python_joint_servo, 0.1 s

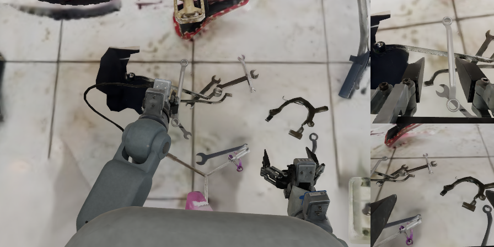R joints -113 74 28 122 12 -14 3, 310 -218 233, 82 9 -57, 12 -99 1, 101. L joints 71 -85 -10 -95 -17 42 -21, 472 93 135, 65 -6 -76, -9 -100 0, 36. Camera 103 15 1196, 25 2 -97, 7 -100 0
right.servo_j([-1.978, 1.286, 0.488, 2.135, 0.206, -0.239, 0.060])
right.gripper.move(0.101)
left.servo_j([1.234, -1.486, -0.175, -1.667, -0.294, 0.741, -0.365])
left.gripper.move(0.036)

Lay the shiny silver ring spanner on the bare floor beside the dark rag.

left.servo_j([1.122, -1.561, -0.161, -1.481, -0.299, 0.748, -0.385])
